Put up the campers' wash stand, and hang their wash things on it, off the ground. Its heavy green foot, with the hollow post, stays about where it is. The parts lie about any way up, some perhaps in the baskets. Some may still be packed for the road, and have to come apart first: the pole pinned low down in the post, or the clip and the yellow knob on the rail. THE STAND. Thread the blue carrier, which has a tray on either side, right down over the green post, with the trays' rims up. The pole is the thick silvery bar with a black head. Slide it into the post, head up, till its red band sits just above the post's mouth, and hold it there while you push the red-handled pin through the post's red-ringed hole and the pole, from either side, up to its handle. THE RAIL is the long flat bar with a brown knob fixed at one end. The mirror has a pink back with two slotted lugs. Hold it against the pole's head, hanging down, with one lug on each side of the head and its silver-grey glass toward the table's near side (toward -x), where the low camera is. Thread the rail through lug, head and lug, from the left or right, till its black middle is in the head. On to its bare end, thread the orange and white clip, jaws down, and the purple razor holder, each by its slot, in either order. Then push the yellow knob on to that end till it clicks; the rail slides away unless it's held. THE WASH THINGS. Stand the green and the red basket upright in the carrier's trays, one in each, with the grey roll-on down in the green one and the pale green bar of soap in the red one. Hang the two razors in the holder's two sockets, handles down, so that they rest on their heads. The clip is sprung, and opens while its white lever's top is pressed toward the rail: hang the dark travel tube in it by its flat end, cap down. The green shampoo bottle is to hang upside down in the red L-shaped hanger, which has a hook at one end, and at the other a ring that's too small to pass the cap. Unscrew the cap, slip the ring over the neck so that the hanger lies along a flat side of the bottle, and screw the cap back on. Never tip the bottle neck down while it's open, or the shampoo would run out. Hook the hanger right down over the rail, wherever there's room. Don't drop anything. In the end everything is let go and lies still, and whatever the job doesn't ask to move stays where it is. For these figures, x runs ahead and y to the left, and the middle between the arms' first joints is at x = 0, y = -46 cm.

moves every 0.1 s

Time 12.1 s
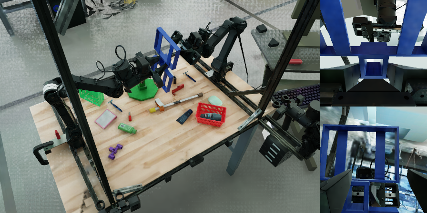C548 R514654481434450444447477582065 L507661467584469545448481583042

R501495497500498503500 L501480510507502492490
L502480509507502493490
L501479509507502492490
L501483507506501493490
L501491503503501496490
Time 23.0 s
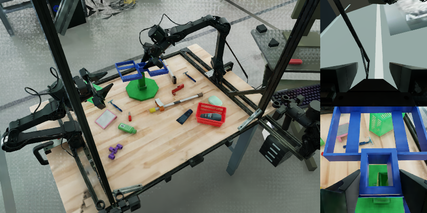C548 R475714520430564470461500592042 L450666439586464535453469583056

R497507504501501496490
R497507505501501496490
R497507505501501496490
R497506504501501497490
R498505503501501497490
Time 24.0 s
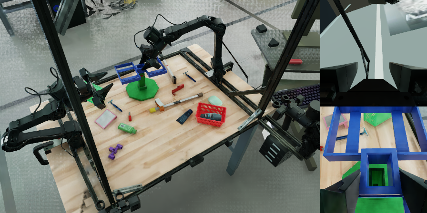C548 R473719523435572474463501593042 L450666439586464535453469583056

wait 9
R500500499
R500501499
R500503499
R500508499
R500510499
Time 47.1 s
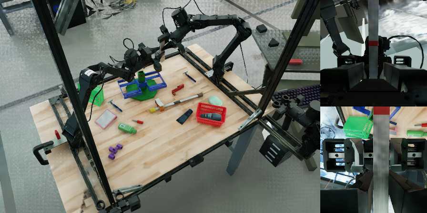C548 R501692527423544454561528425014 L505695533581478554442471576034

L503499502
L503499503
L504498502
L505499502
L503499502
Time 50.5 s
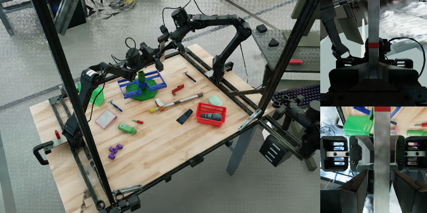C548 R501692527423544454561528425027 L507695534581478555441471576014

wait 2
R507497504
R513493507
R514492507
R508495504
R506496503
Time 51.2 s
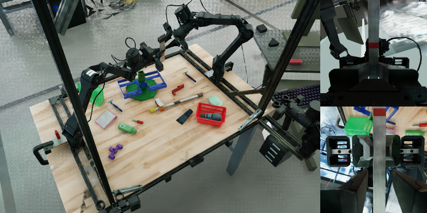C548 R505689530423544454561527425027 L507695534581478555441471576014

R506496503
R507496504
R506497503
R505497503
R504497502
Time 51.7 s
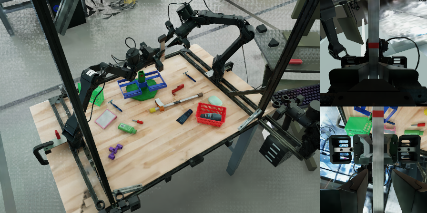C548 R508688531423544454561527425027 L507695534581478555441471576014

R504497502
R504497502
R503497502
R501499501
hold
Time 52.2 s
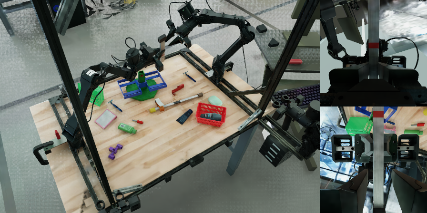C548 R509687532423544454560528425027 L507695534581478555441471576014

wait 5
R498503494505498501500 L488498493499497500490
R496506487510496501500 L475496484497495500490
R497505490508497501500 L481496488497496500490
R496505491508498501500 L480495488497496501490
R495506488510497501500 L474495483496494501490
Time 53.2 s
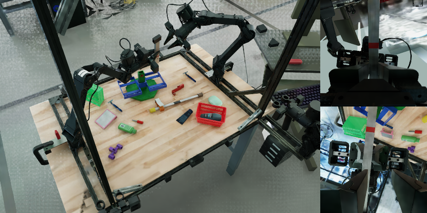C548 R508689527425548456564538433027 L498693528577481560437474573014

R495508485512496501500 L469496479495493501490
R497505492507497500500 L482496488497496500490
R497506491507497500500 L481497488498496501490
R495507488510496501500 L475496484497494501490
R494509485513495501500 L469495480496493501490
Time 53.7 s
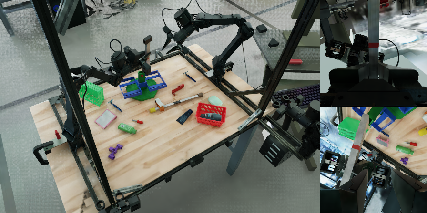C548 R506693521427555459568549445027 L485690520571486569430477567014

R496505492508498501500 L481497488497496500490
R497505491507498501500 L482497488497496501490
R495508488510496501500 L475495484496494501490
R494510485512495501500 L469496480495493501490
R494509485512495501500 L469495480495492501490
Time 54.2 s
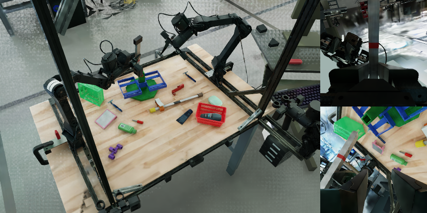C548 R504698515429560464570559460027 L473687512564491576424479562014

R494509485512496501500 L469495480495493501490
R494510485513496501500 L469495479495493501490
R496506492508498501500 L481497488497496500490
R496506492507497501505 L482497488497496500490
R495509488509496501505 L475496484496494501490
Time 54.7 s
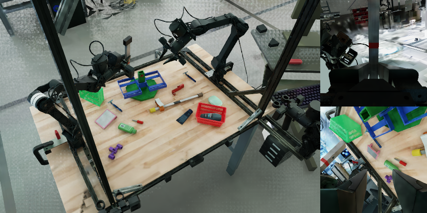C548 R502702509430565470571566475030 L461684503556497582418482555014

R495510484512495501500 L470495479496493501490
R494510485513496501500 L468495480496492501490
R494511485513496501500 L469495480495493501490
R494512485513496501500 L468494480495493501490
R496506492507497501500 L481497488497496501490
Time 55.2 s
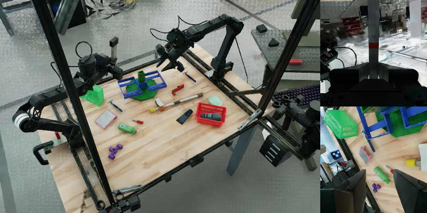C548 R499708502431569479571570496032 L446681494546504589413484546014

R496507492507497501500 L481496488497496500490
R496510488510496500500 L476495483496494501490
R495512484513495501500 L470494479496493501490
R496507491508497501500 L481497488497495500490
R495510488510497501500 L481497488497496500490
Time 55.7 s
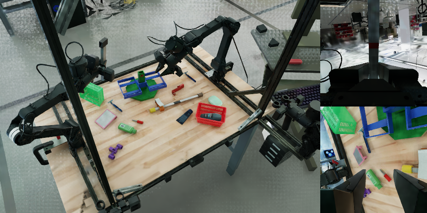C548 R498712496431571485570571512032 L435678487538509592409485539014

R493514482515495501500 L475496484496494501490
R491519477518493501500 L482497489497496501490
R491519478518493502500 L494499497
R491519477518493502500
R492520477519493502500
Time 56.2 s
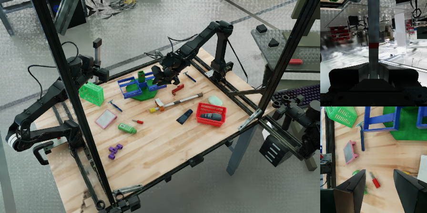C548 R494722486430571497564565541032 L429677483534512593408486535014

R491520477519493502505
R491520477519493502505
R491521476518493502500
R491521477518493502500
R491522477519493501500
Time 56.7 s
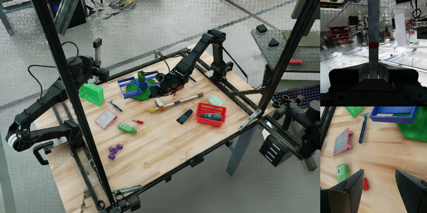C548 R490732476427568509556551565036 L429677483534512593408486535014

R491522477519493502500
R491522477518493502500
R491523477518493502500
R491524476519493501500
R492523477518493502500
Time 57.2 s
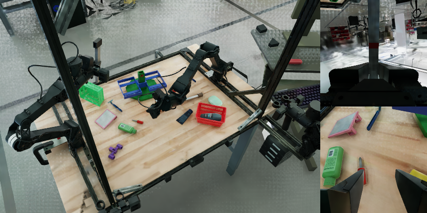C548 R485745464423560521544525586036 L429677483534512593408486535014

R495514486511496501500
R496512488509497501500
R494512488509497501500
R495513488509496501500
R496511490508497501500
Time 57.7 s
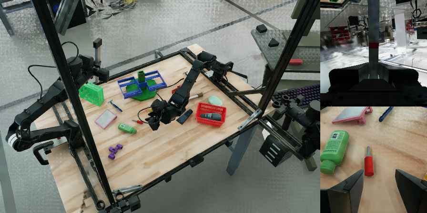C548 R483752458421555525537510592036 L429677483534512593408486535014

R497509493506498501500
R497507494505498501500
R498506495505498500500
R498504496504499500500
R499503496
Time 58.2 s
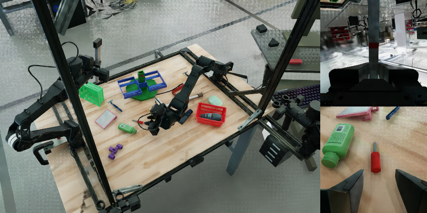C548 R482755455419552527534503594036 L429677483534512593408486535014

R498504497502499500500
R498504497503499500500
R498504498503499500500
R499502498
hold
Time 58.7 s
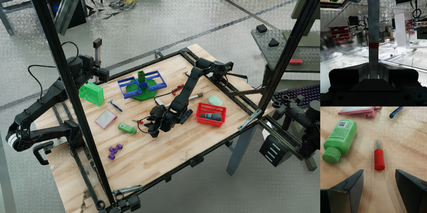C548 R481756454419551528532500595036 L429677483534512593408486535014

hold
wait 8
R493504504
R485509507
R481510509501501501500
R482510507
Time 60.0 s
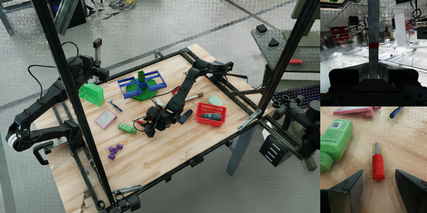C548 R476759457419551529533500594036 L429677483534512593408486535014

R490506503500500500463
R496501501500500500463
R500500500500500500476
R500500500500500500486
R500501500500500500486
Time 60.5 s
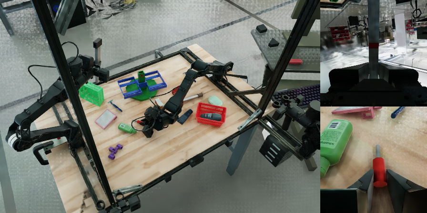C548 R474760457419551528533500594014 L429677483534512593408486535014

R500500500500500500487
R501489501
R501477501
R500471500
R500471500
R500483500
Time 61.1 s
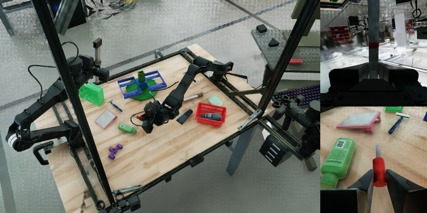C548 R474750457419551529533499594014 L429677483534512593408486535014

R500494500
hold
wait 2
R501494509497504502490 L510503508500505499490
R502486517494507505490 L521505516501510498490
R503482521492510507490 L527508521501514497490
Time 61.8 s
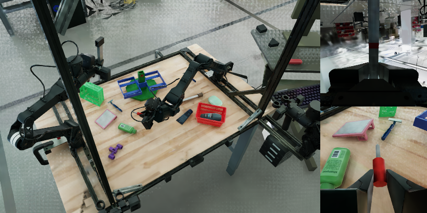C548 R475747460419550530537504593014 L432677486540509591409488540014

R503482522492510507490 L529510522500515498490
R502484520493509506490 L525509519500512498490
R503486520494509506490 L526507518501513497490
R503486521493510507490 L527508522501513497490
R503487519493509507490 L525508520500513497490
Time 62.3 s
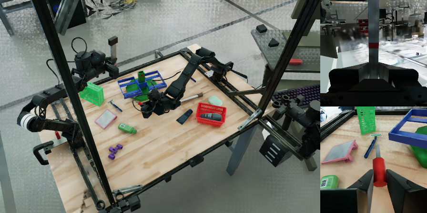C548 R476739471419544539552521583014 L447683498562508578422492562014

R502489520493509506490 L525508519500513497490
R503489521493510506490 L526508520500513497490
R502490520493509506490 L524508519500512498490
R502491520493509507490 L525506519501513497490
R503492521493510507490 L527507521501514497490
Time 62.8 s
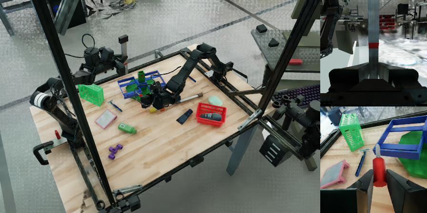C548 R477734480421540547561536571015 L460687508578504563437496578014

R503493519494509506490 L524507519501512497490
R503495520494509506490 L524507519501512497490
R503495521493510506490 L526507521500513497490
R503495519493509506490 L525506519500512498490
R503497522492510507490 L523505518501512497490
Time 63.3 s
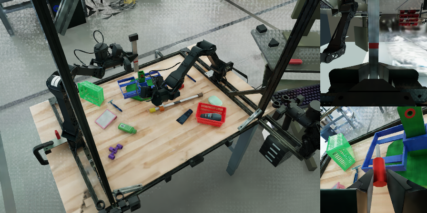C548 R478732490426538555567551555015 L472691518589500545455499589014

R503498524492511508490 L521506517501511497490
R502499518494509506490 L515504512500508498490
R502500515495507506490 L506500505500503500490
R502500515494507505490
R502501516494507505490
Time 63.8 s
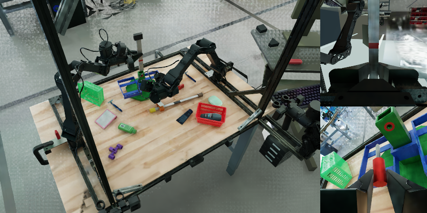C548 R479732499431537562568563538015 L477693521593498537463500593014

R502500513496506504490
R501500507498503502490
R500499505498503503490
R501501506498503502490
R501501506498503502490
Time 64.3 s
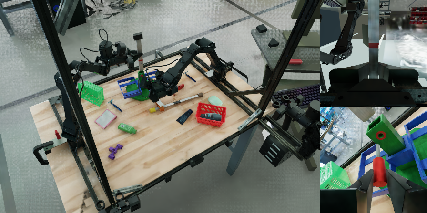C548 R480732503433537565567568531015 L477693521593498537463500593014

R501501506498503502490
R501500505498502502490
R500501505498502501490
R500501506498502501490
R500500504
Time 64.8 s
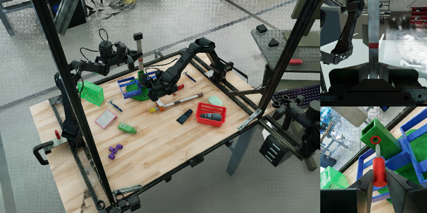C548 R480733505435537566567570527015 L477693521593498537463500593014

hold
hold
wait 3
L500500499500500501490
L499499497500500502490
L499498498
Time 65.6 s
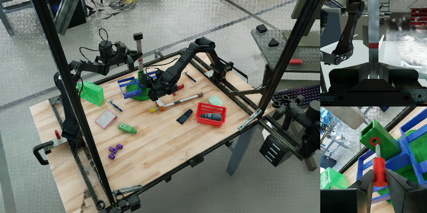C548 R480733505435537566566570526015 L477692521593499537463500593014

hold
L500504500
L500505500
L500510500
L500510500
